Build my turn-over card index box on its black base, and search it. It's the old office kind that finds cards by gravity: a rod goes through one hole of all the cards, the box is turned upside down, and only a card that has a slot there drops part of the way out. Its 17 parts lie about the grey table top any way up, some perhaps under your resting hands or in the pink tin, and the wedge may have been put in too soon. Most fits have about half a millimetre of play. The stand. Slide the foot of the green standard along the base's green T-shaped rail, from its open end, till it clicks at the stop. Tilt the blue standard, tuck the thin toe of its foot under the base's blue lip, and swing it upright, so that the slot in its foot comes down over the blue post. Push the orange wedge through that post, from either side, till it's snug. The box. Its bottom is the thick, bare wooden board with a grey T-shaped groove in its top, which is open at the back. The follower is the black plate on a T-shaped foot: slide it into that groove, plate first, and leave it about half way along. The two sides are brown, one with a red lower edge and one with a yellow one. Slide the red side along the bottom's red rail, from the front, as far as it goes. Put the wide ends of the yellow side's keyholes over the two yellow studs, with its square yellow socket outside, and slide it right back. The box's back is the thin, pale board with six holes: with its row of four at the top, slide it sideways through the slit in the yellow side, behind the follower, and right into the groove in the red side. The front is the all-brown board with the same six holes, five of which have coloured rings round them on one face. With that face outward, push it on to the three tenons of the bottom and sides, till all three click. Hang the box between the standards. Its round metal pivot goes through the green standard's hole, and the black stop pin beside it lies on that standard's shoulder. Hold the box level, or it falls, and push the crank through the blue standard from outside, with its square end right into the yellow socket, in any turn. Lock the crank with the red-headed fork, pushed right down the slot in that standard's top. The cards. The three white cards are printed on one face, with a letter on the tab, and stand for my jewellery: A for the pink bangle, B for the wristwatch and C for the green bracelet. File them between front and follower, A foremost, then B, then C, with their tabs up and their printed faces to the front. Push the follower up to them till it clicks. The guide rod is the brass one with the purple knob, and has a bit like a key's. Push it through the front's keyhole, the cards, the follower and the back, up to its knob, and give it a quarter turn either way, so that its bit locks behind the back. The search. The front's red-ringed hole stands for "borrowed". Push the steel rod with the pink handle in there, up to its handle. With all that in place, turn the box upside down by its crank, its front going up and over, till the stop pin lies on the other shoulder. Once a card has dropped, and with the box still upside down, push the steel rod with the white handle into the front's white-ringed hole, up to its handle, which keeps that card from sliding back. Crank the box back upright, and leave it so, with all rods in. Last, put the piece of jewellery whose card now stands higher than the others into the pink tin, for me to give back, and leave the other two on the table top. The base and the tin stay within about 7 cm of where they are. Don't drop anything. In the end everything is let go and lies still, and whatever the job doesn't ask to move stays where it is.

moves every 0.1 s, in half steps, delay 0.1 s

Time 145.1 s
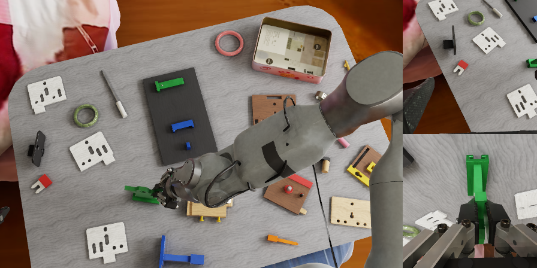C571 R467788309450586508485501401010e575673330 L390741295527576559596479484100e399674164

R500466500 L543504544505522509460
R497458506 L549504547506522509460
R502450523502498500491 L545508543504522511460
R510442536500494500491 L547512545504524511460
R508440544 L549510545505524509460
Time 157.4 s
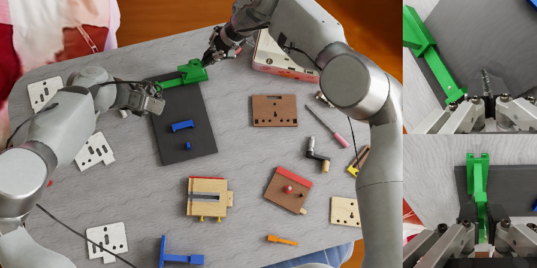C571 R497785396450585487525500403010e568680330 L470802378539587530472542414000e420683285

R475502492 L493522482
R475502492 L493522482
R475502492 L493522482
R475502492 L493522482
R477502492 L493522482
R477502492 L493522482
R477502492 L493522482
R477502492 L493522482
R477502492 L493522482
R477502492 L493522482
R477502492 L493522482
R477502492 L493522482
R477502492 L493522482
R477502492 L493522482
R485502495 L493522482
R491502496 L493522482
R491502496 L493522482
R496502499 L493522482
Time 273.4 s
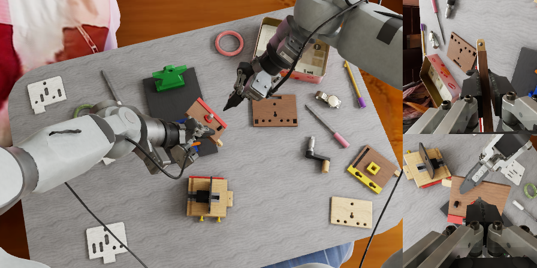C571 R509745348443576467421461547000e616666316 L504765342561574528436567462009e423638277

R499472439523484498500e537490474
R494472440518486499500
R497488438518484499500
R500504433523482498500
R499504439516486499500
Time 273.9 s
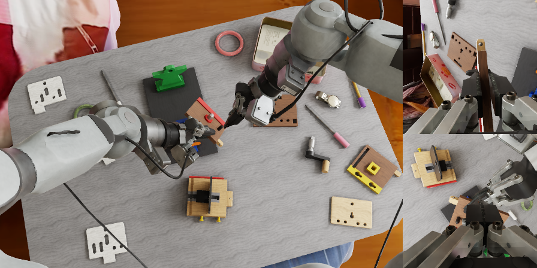C571 R510739334450583476414456527000e624662310 L504764342561574528437567462009e422639276

R497514438516484499500 Le489508496
R500530441523484498500 Le489508496
R498526441517486497500
R500534445517484497500
R500548453523482498500
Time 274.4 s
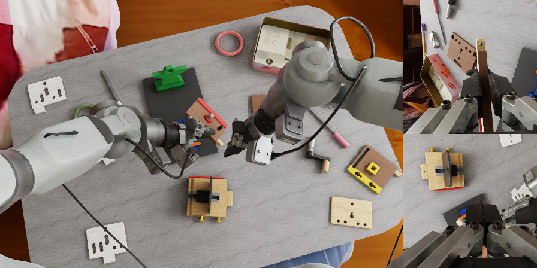C571 R509745321454588486411455507000e628663307 L504764342561574528437567462009e421640276

R502544452514486499500
R502548456514486499500 L514502492490492500493
R501558462521484498500 L529502485482484501493
R501550458515486497500 L533500484484488499493
R501552462515486497500 L531500483484488499493e505504507
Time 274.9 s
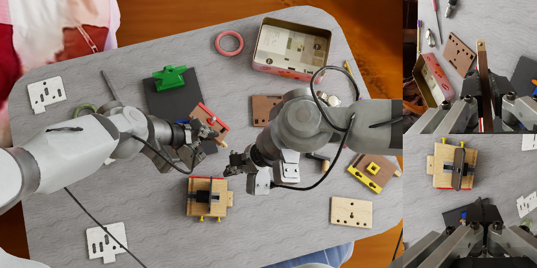C571 R510758313457590497411457487000e628666308 L507765341559576527440564452009e423639277

R499562469521484498500 L531506485482482501493e505508509
R502556464515484497500 L533504484484486499493
R502556466515486497500 L532508479484488499493
R500564476521484496500 L532512481480484498493
R504558468513486496500 L530510481484488499493e500520512
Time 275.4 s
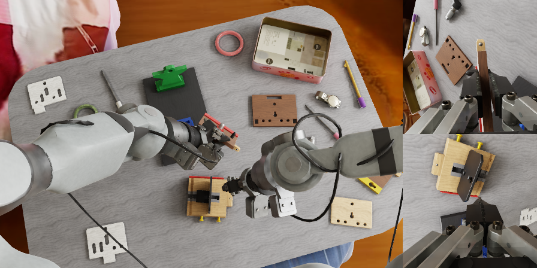C571 R510772308459591510412464468000e624670312 L514767337555580523448554434009e425640280

R503558472513486496500 L529512487484488499493e498526512
R501568482521484496500 L533512484480484498493
R505560474515486497500 L529512487484486499493
R504562476513488496500 L531514485482484499493
R498568489517486497500 L533520484476480500493e503538519
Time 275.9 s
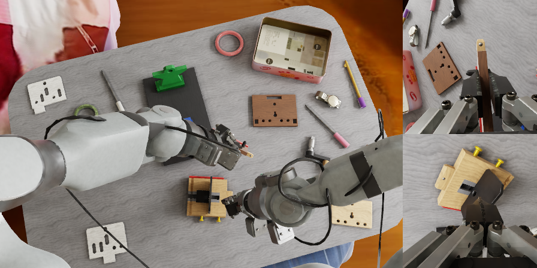C571 R510785304460590519416472453000e616676317 L520770334553583518457544421009e427644283

R495570491507492495500e438522530 L540522481474480499493e502548521
R491562503e441512526 L544522481474478497493
R494542509 L542524481474478499493
R506530503 L540524481474478499493
R511520496 L539524485476478500493e503558517
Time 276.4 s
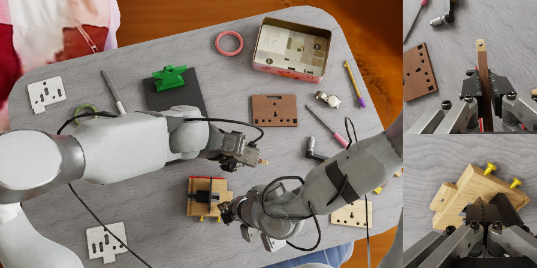C571 R508800304460589523418477447000e604682323 L530776328550586507477521405009e430654288

R516514493e484486507 L537526484476478500493e500566514
R516512493e480480509 L529514487484486497493
R513512494 L518514491490492498493
R513512494 L514520490488490498493
R513512494 L512522488488490500493e493546503
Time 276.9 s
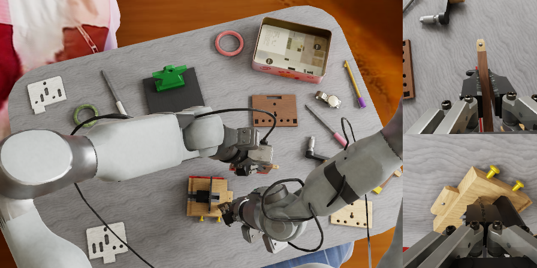C571 R508800304458588524419476447000e602680324 L536781325549587500491505401009e431665291

R513512494 L510516492492494501493e490542500
R513512494e482488507 L507510493
R513512494e478484508 L499510496
R513512494 L497512495
R513512494 L497512495
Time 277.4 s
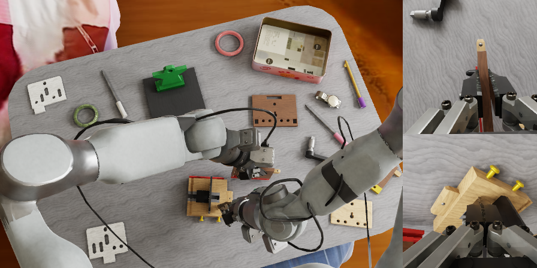C571 R508800304458588524419476447000e600678325 L537785323549587498495500400009e430671292

R513512494 L497512495e489522494
R513512494 L497512495e487524494
R513512494 L501506492
R513512494e487494504 L501502496
R513512494e487494504
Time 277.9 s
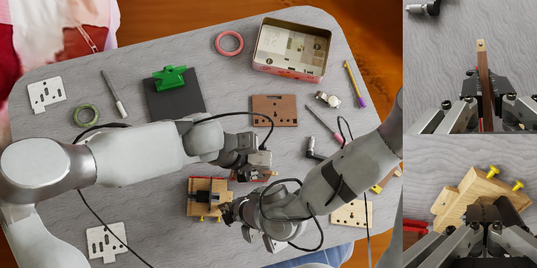C571 R508800304458588524419476447000e599678325 L536788323549587498495500400009e428675291

R513512494
R513512494
R513512494
R513512494
R513512494
R513512494
R513512494
R513512494
R513512494
R513512494
R513512494
R513512494 L492500501498498500504
R513512494 L484500501
R513512494 L482502499
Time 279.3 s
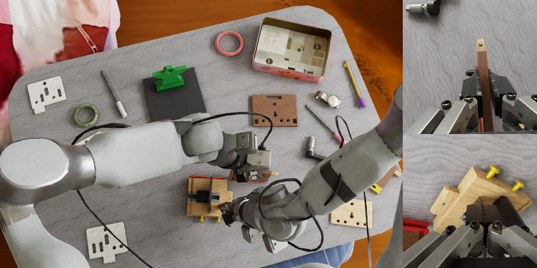C571 R508800304458588524419476447000e598677325 L536788323550587498496500400009e428675291

R513512494 L487502496
R513512494 L486500498
R513512494 L484500499
R513512494 L486500500
R513512494 L486500500
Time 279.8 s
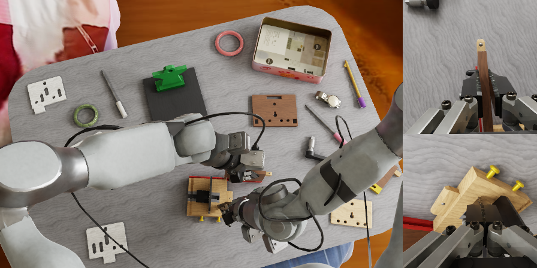C571 R508800304458588524419476447000e598677325 L532788322550587498496500400009e425675289

R513512494 L484500499
R513512494 L486500500
R513512494 L492500499e493506495
R513512494 L496500499e494508497
R513512494
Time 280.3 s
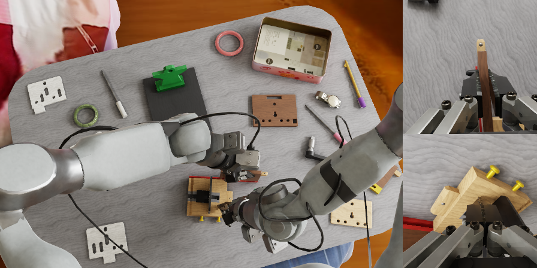C571 R508800304458588524419476447000e598677325 L530788323550587498496500400009e424674288

R513512494
R513512494
R513512494
R513512494
R513512494
R513512494
R513512494
R513512494
R513512494
R513512494
R513512494 L488500500
R513512494 L475500502
R513512494 L471500501498500500500
R513512494 L478500500
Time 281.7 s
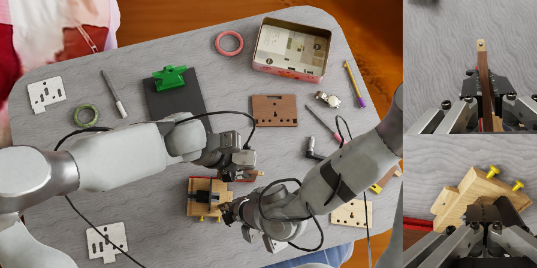C571 R508800304458588524419476447000e598677325 L527788323550587497496499400009e422675287

R513512494 L482500501
R513512494 L488500500
R513512494 L488500500
R513512494 L486500500
R513512494 L484500499
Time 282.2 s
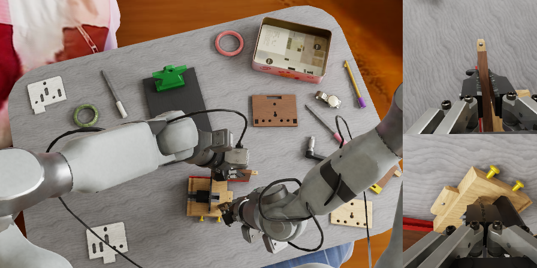C571 R508800304458588524419476447000e598677325 L523788323550587497496498400009e420674285

R513512494 L484500499
R513512494 L490500498
R513512494 L496500499
R515512495
R515512495
R515512495
R513512494
R515512495
R515512495
R515512495
R515512495
R515512495
R515512495
R515512495
R515512495 L484500501
R515512495 L469500501
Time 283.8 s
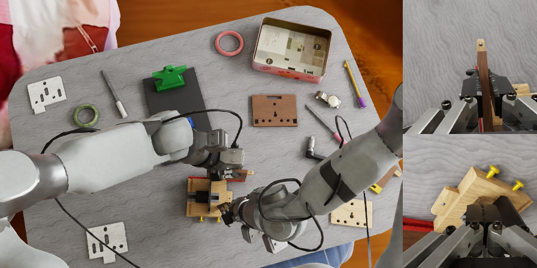C571 R508800304458588523419476446000e598677326 L521788323550587497496498400009e418673284

R517514495 L461502503
R519514495 L463504504
R517512497 L475502504
R517512497 L477502504
R506506499 L483502505
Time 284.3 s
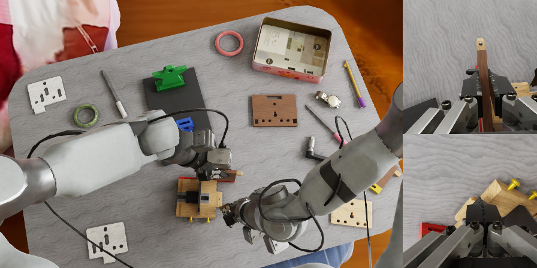C571 R509802303459588523419476447000e598677326 L514788323550587496495498400009e415672281

L485500503
L487502504
L487500504
L487500504
L491500505
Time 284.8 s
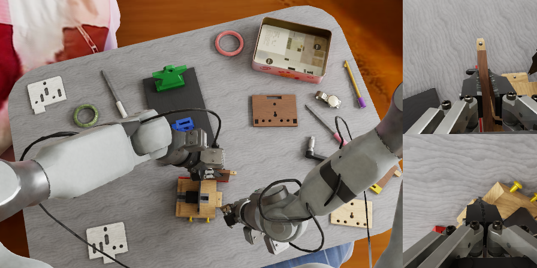C571 R510802303460589523419477447000e598677326 L510788323550587496495498400009e413671280

L499500504
L501500504
L501500504
L501500504
L501500504
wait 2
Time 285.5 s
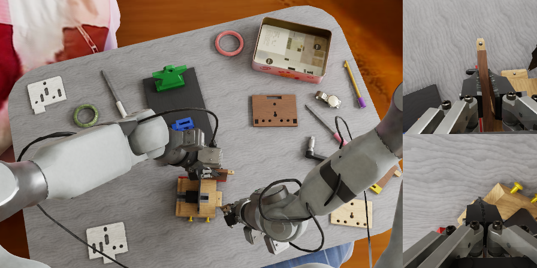C571 R510802303460589523418477447000e598677326 L509788323550587496496498400009e412671279

hold
L502500500498500500514
L502500500498500500512
L502500498500500500509
L503500494
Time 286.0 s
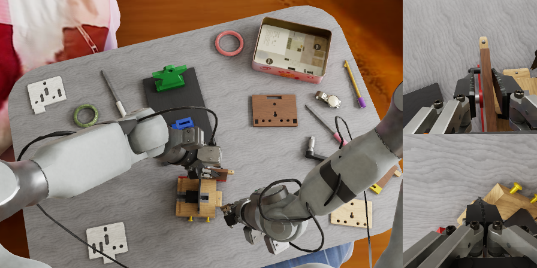C571 R510802303460589523419477447000e598677326 L509788324550587497496498400018e413671279

L503498492
L503498494
L503500494
L503500494
L503498494
L491478496
L480458497
L473446501
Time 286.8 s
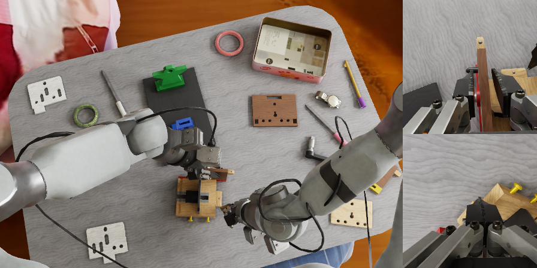C571 R510802303460589523419477447000e598677326 L507786324550587496496498400020e412670278

L476446500
L486468498
L498486498
L503496494
L501498494
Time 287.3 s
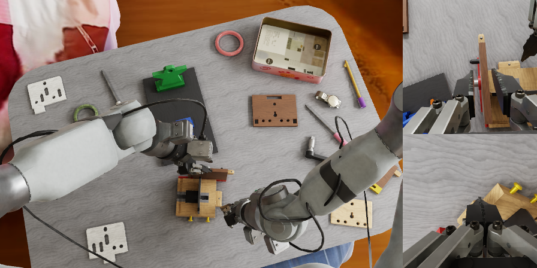C571 R510802303460589523419477447000e598677326 L503778324550587497496499400020e408665275

L501498496
L501498496
hold
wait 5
R493492503 L485476491509496506480
R487486506 L469454480518492513480
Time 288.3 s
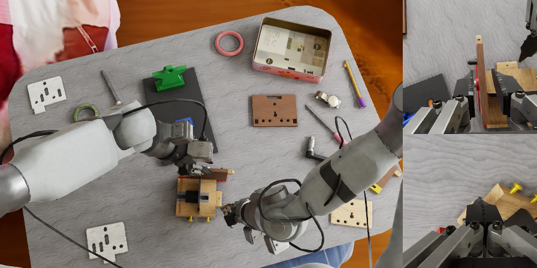C571 R510802303460589523418477447000e598677326 L503777324549587498497499400016e407664273

R484482509 L472448477520494512490
R495470503 L467484468520496512500
R505458497 L452520461522494514500
R505460495 L459528458516496511500
R508470503503492507500 L475542467516496511500e494498489
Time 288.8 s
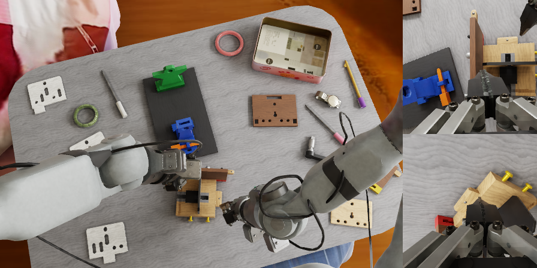C571 R509796303460589523418477447000e600672325 L492773318538591518503518402000e399658261

R512478510503484509500 L479558482520494512500e504506511
R520482516501484508500 L481568472516494513500
R516490525502480513500 L486572475514494513500
R517500531503476515500 L495576481516494511500
R517506529503486509500 L501556484511496508500e525524541
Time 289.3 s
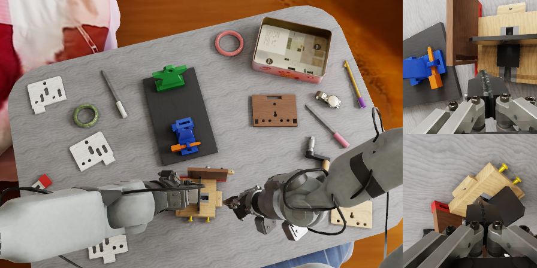C571 R511791306448584515432470434000e612666319 L486787316525589538506537407000e399663263

R517508531503484509500 L508550489e536506549
R515506531503474515500 L510548512
R525514545503474515500 L500546512
R523516545503474515500 L498536500
R522518547503472515500 L495522493e520494522
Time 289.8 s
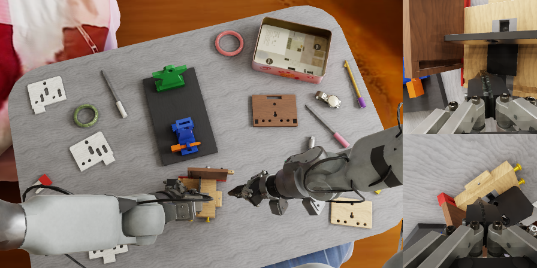C571 R514793311437577505450464421000e619664314 L488798316523589540506540408000e405669271

R523518545503472515500 L494518487e522484522
R525520545505474515500 L492514486
R521522540503472515500 L492512486
R516526537503472515500 L492512486
R508526538504476513500 L492512486e518488515
